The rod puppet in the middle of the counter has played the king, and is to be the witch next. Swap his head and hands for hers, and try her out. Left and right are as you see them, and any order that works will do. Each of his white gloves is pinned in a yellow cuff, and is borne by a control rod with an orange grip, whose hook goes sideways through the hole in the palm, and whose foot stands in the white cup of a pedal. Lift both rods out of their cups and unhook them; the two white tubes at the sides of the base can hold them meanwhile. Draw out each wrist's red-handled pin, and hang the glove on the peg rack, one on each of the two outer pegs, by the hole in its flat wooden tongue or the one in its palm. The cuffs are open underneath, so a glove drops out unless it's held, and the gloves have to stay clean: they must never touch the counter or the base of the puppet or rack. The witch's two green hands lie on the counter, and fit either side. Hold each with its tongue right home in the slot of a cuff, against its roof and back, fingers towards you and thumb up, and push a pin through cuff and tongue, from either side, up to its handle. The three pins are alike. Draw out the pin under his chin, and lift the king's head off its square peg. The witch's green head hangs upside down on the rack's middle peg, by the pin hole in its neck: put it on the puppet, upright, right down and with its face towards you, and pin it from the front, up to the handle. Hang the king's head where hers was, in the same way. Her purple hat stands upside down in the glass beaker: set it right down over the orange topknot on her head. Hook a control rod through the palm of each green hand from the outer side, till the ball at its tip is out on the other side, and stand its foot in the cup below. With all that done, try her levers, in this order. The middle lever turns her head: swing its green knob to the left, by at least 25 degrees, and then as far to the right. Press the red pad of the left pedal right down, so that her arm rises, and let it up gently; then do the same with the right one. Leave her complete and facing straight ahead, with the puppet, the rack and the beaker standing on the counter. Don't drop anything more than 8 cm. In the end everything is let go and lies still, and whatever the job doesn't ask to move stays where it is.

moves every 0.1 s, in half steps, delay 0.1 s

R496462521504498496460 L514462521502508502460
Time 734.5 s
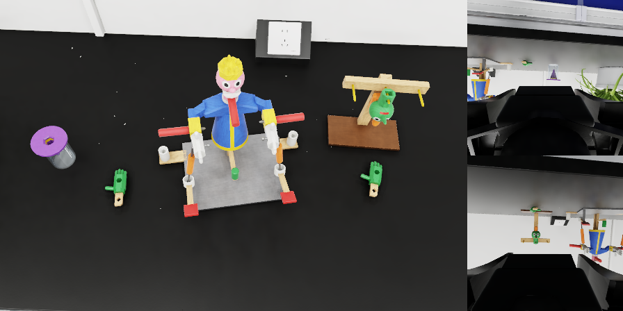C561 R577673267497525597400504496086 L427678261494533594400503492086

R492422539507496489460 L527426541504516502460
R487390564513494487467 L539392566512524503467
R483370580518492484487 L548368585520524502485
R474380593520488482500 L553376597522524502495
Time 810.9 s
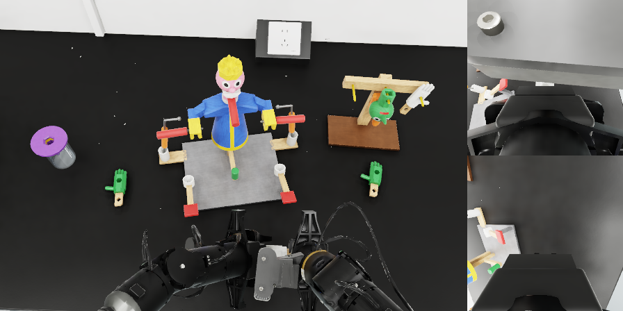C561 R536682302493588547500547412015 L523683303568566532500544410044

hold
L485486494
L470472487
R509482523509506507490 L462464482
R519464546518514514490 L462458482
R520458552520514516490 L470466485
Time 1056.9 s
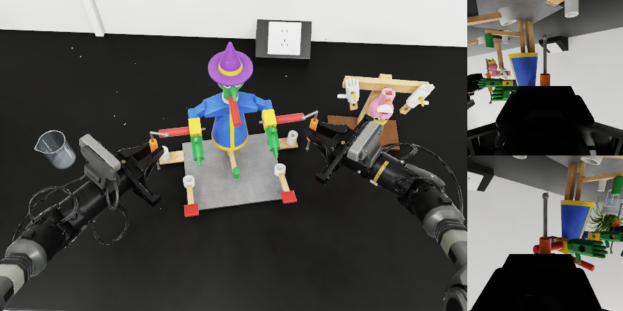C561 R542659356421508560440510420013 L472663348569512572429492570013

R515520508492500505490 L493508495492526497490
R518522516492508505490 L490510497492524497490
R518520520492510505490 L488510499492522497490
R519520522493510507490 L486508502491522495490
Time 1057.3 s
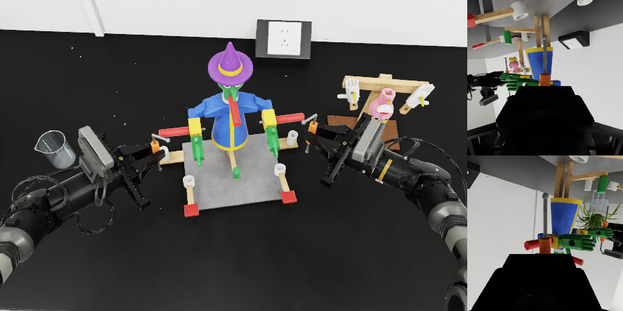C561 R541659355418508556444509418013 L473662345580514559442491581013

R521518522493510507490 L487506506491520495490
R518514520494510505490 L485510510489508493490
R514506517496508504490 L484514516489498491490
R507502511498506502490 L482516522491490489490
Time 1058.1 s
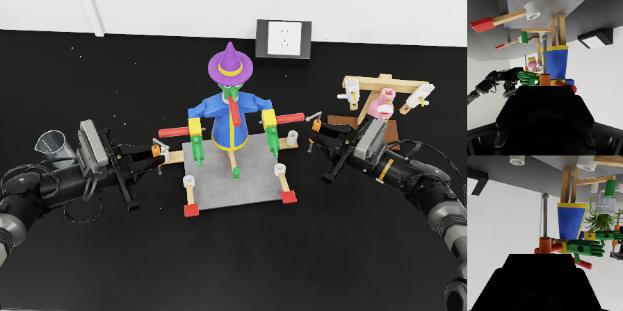C561 R544661357420508560440506420013 L474661342588516544456492590013

L486506520495490492490
L491502513498492496490
L497504506
hold
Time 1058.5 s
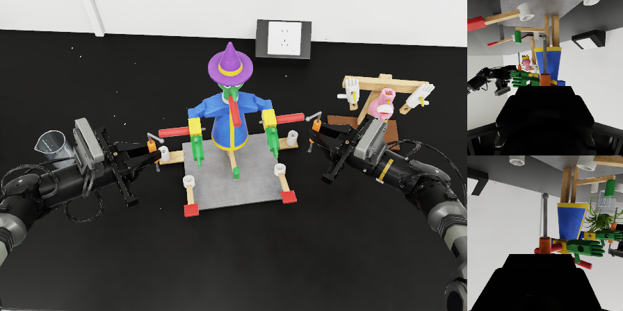C561 R544661357420508560440506420013 L472662345587513548452495587013

hold
hold
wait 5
R500514496502514498490 L500508496500488502490
R501530494502526496490 L499518494500474504490
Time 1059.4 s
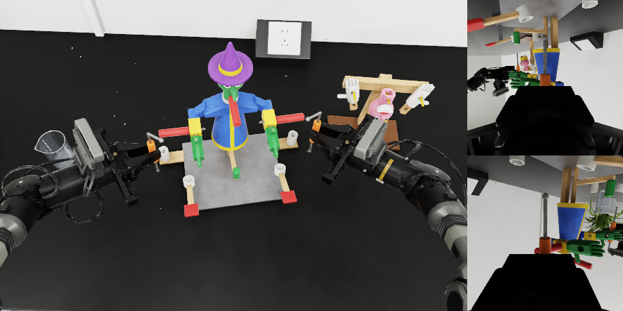C561 R544662357421508561440506421013 L471663345586514550450496587013

R507542491503538494490 L500522496503464506490
R505542489505540493490 L498520498505460506490
R505542489507540493490 L498518496507458505490
R503540490507540493490 L498518496507460505490
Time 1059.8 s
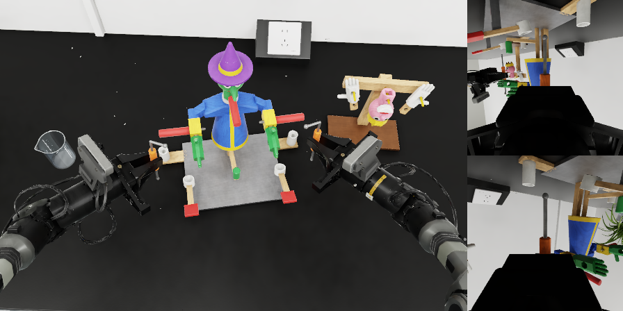C561 R546670356439511578422508438013 L471669344571517569431496572013

R483548492507532493490 L497516494507460507490
R465552494507524493490 L499514494509464507490
R465534494507510493490 L504502496509478505490
R461518490508500495490 L508502495511478505490
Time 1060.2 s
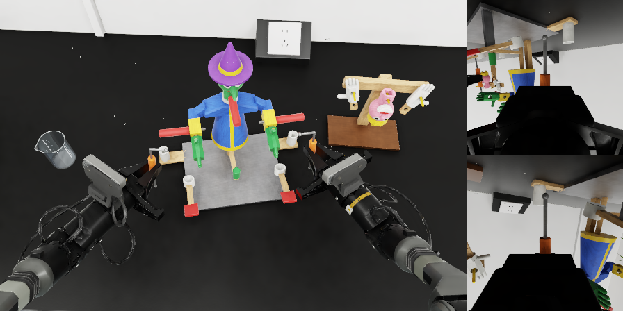C561 R545677356454512588412510453013 L469674343553520582417494555013

R454504487508494497490 L510502495511476507490
R460498486508492497490 L522510498511480509490
R468498485508490497490 L530510503513488507490
R476498487506490495490 L535508508513496507490
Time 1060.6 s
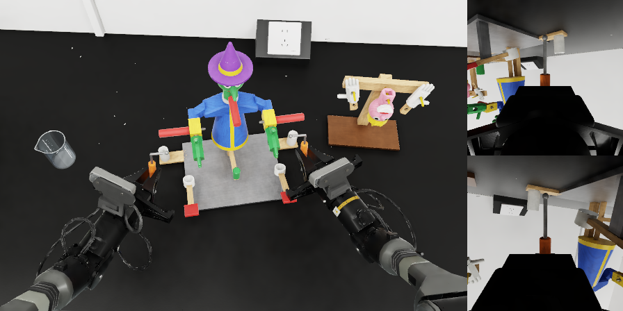C561 R542679357457512590411511456013 L468678343537522590408493540013

R480498486506490495490 L535508508513502505490
R481498488506490495490 L535496508515504504490
R481496488508488497490 L533480506519508504490
R481494488508490497490 L537468508521510504490
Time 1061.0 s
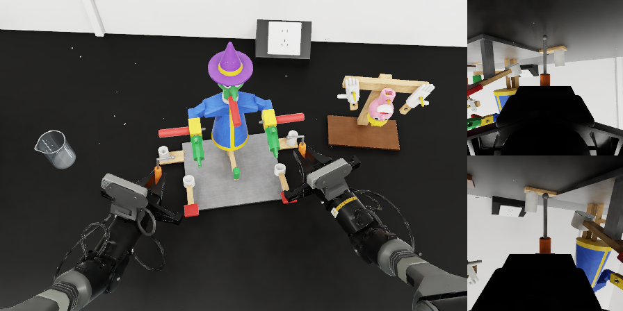C561 R541679356457513589411511455013 L470684343531526592406493533013

R485494490506492497490 L539464508521512504490
R491498495504494500490 L543462509521514504490
R496498498 L545464509519514504490
L541464508519514504490
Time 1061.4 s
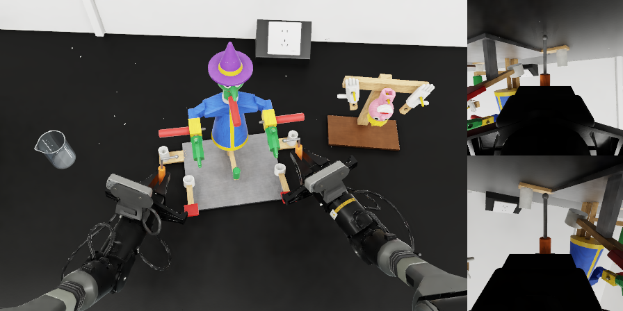C561 R539679355453511588413514452013 L472684344530525592406492533013

L535468506519514504490
L531470505517512504490
L528470503517512504490
L528468503517514506490
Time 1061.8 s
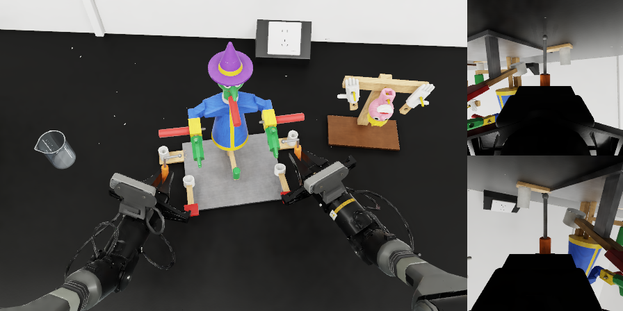C561 R539679355453510587414514452013 L473684344530524592406493533013

L529468505517514506490
L525472503517512504490
L518480500512510503490
L512490499506506501490
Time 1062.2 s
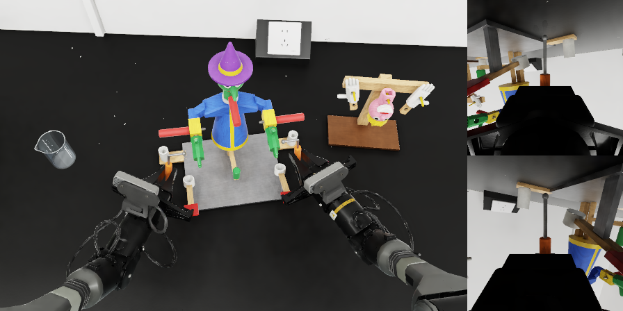C561 R539679355453511587414514452013 L475681345533520592407489536013

L506496499
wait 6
L502498500
L504498500
R494500499 L508498501
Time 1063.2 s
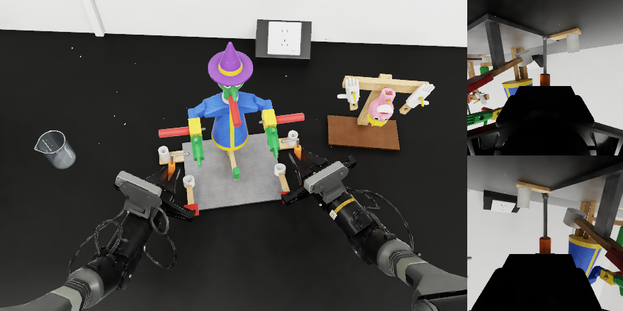C561 R539679355453510587414514452013 L477680345535518592408488538013

R488500497 L512498503
R484500498 L510500503
R484500498 L510504503
R481500496 L512508503
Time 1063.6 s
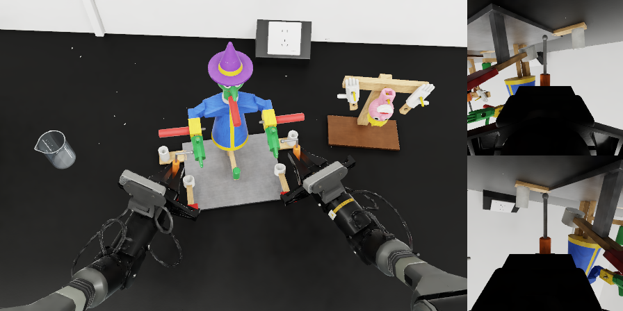C561 R538679355453510587414513452013 L479678345536516592408489538013

R482500498 L514508502
R488502499 L514506500
R492502499 L508502499
R496502498
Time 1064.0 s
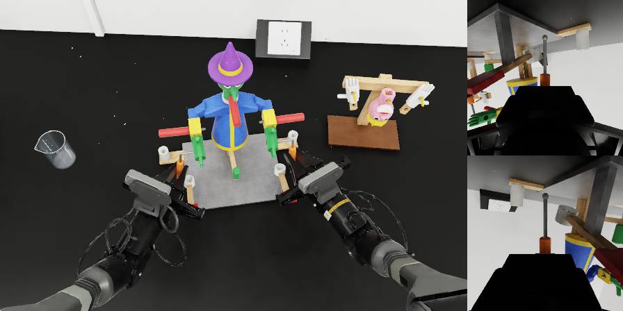C561 R536678354453510588413513452013 L481679345536517592408489538013

R496502498
R496502498
R496502498
R496502498
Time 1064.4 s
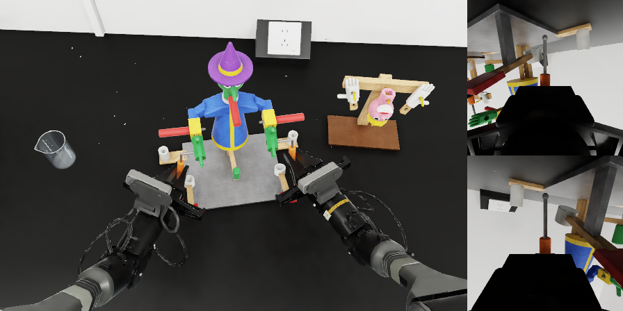C561 R536678354453510588413513452013 L481679345535517592408488538013

hold
hold
hold
hold
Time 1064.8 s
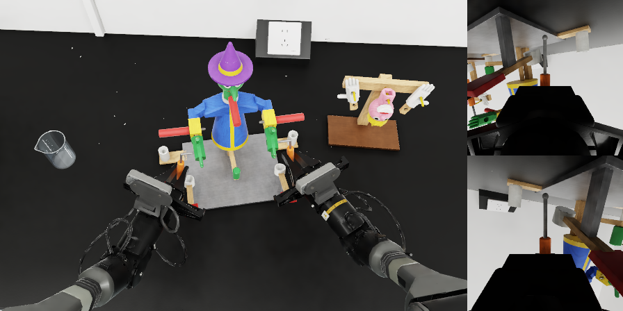C561 R535679354453510588413514452013 L481680345535518592408488537013

hold
R496488500501502490490 L504486502501500510490
R488478499502502480490 L510476503500500520490
R486468498502502480490 L510466503500500522490
R488460497502502486490 L510462501500500516490
R492456501503500494490 L506460501499500508490
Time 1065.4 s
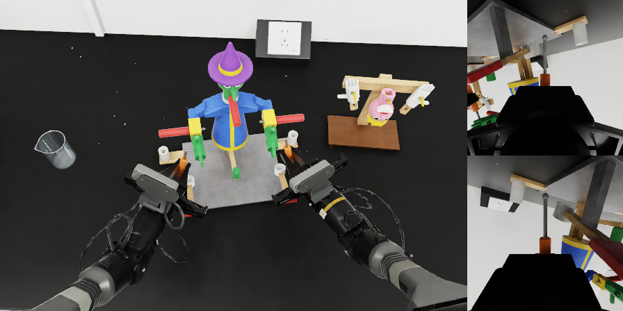C561 R533677354455515588415521452013 L482676346533522592410480538013

R494454503 L504460502
R494454503 L502458502
R490454501500498504490 L504458504502500498490
R486468500499498508490 L508472503503500492490
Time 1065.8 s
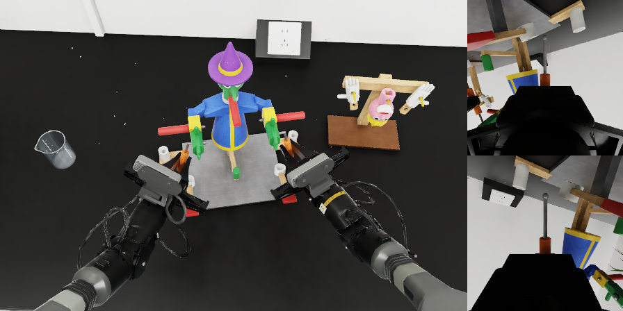C561 R533671354456515588415524453013 L483671346533524591410478538013

R482482500499498512490 L514484502505500487490
R484490498501498512490 L514492500503500488490
R484494498500498514490 L516494502504500485490
R482496500500498518490 L517498504506500483490
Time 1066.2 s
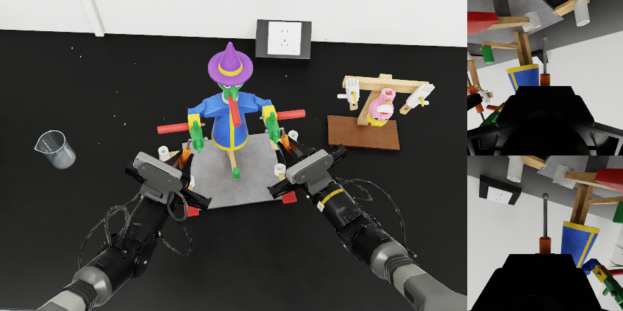C561 R531668354455514588414520453013 L485669346533522592409481538013

R484498500500498516490 L517498504506502485490
R488498499501498510490 L510496503505502489490
R494496501501498506490 L506492503503500494490
R496496500 L504492502
